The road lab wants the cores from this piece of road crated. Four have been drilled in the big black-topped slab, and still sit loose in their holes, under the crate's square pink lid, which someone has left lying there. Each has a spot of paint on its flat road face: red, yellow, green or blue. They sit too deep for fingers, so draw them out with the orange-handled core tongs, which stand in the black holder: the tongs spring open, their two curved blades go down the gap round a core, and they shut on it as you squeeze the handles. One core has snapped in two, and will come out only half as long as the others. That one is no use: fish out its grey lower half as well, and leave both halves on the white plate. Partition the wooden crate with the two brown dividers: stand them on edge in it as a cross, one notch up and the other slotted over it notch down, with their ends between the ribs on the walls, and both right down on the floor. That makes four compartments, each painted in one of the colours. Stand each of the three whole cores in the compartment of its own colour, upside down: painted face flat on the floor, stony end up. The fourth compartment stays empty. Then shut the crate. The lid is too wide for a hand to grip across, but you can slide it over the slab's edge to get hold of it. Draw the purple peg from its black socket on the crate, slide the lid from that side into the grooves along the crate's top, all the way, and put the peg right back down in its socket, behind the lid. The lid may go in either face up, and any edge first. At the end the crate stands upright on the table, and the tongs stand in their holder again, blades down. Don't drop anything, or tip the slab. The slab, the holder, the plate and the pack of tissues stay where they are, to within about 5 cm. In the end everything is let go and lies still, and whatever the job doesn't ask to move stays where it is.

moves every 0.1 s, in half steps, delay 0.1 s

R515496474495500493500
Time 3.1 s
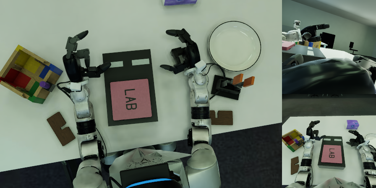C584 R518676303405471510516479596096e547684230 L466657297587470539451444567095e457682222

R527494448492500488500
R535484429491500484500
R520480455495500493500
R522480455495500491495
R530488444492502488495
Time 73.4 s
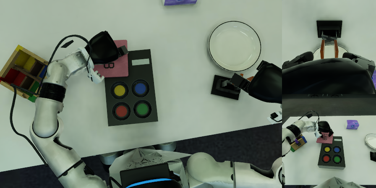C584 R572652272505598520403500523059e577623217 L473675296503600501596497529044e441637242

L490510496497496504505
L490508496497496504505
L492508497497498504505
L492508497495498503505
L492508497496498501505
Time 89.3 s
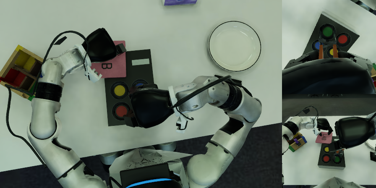C584 R498646255489599511418497443036e562639252 L471670295501600499595500531045e441635242

R500500498500500500505
R501502496500500500505
R501502496500500500505
hold
hold
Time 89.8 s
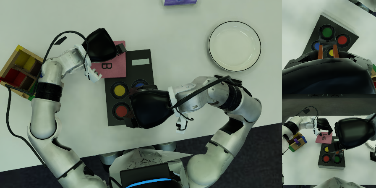C584 R498646254489599510418496443039e562639252 L471670295501600499595500531045e441635242

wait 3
R500506502
R500512502
R498518502
R498518500
R498522500
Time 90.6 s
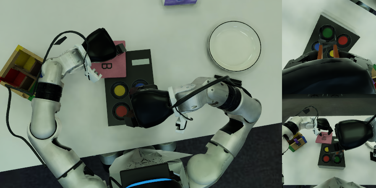C584 R498649255488599510418496443039e563641252 L471670295501600499595500531045e441635242

R498524498
R498526498
R498526498
R498516498
R498508498
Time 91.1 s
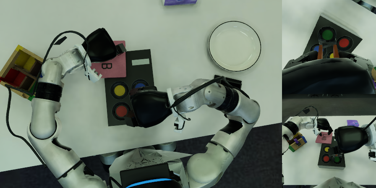C584 R498654255488599510417496444039e563643251 L471670295501600499595500531045e441635242

hold
hold
R498502498498498498460
R500502498498498498460
R500502498498498498469
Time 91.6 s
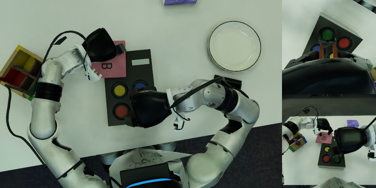C584 R498654255488599511418496443035e563644251 L471670295501600499595500531045e441635242

R500500498498498500469
R500500498498498500469
hold
hold
R500482498
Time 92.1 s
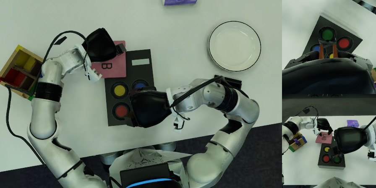C584 R498654255489599510418496443035e563643251 L471670295501600499595500531045e441635242

R500462498
R500446500
R500444502
R501444504
R501444504
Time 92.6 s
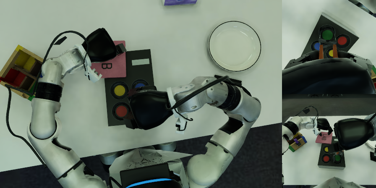C584 R498644254490599511419498441035e561637253 L471670295501600499595500531045e441635242

R502440502
R500436502
R500458502
R499480504
R501494504
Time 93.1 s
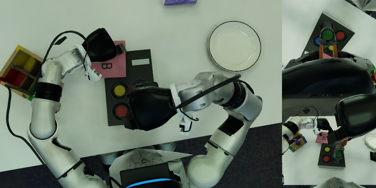C584 R498634254490599510419497442035e559632253 L471670295501600499595500531045e441635242

R499496504
R499496504
R499496504
R499496504
R500496502
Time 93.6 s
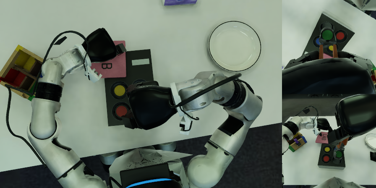C584 R498634254489599509418497442035e559631253 L471670295501600499595500531045e441635242

hold
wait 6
R526498517500516500490
R551498531500530500490
R546498526500526500490
R547500522500524500490
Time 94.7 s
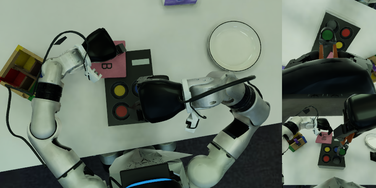C584 R505633259490599512411497455035e564631249 L471670295501600499595500531045e441635242

R554500528500528500490
R547500524498524498490
R547498524498522500490
R556502530498528500490
R548502527498524500490
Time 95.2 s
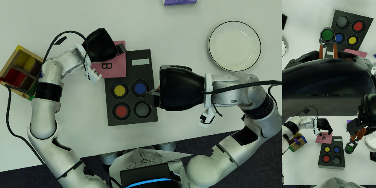C584 R516633266493599513403497476035e570631243 L471670295501600499595500531045e441635242

R546502526500524500490
R555504534500530500490
R548506529500526498490
R548504529500526498490
R555506534500530500490
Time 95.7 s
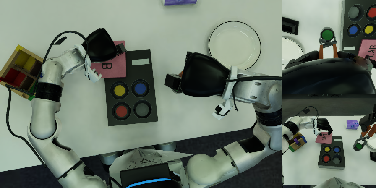C584 R526633271496599514400497495035e574631237 L471670295501600499595500531045e441635242

R548508529500528500490
R550508529502528500490
R557508534502530498490
R548508529500526498490e503504492
R549508531500526498490
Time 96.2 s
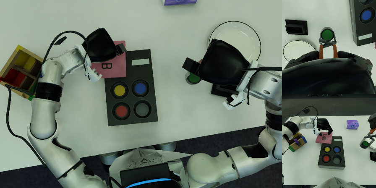C584 R539635279499599514402496520035e576630232 L471670295501600499595500531045e441635242

R557510534500532498490
R550508529500528498490
R552510529500528498490
R557512534500532500490
R550512527500528498490
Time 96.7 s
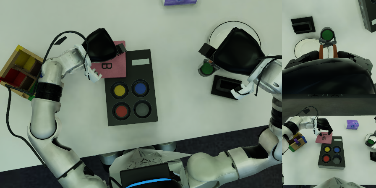C584 R549637285502599514408497538035e577631231 L471670295501600499595500531045e441635242

R554516530500530498490
R559518533498534498490
R552516529498528500490
R552518529498528498490
R557520534500532498490
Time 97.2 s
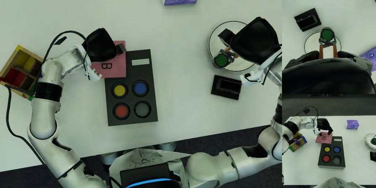C584 R561640293506599513420497560035e577632232 L471670295501600499595500531045e441635242

R550518529500528498490
R552520529500530498490
R557522532498532498490
R550518527498528498490
R554522528498528498490
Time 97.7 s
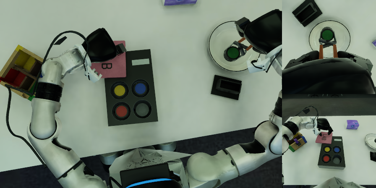C584 R573645300508599511437497577035e575634235 L471670295501600499595500531045e441635242

R556526530499530496490
R546522526498526498490
R541526519499522496490
R534528516499518496490
R528528515499514496490
